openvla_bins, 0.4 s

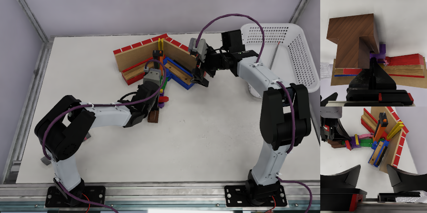R 130 -139 990, -76 -2 65, 26 -92 28, 88. L -27 -35 1046, 22 -43 88, -97 -20 15, 0. Camera 929, -3 -50 -87

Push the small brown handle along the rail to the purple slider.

128 128 128 128 128 128 253 128 128 128 128 128 128 0
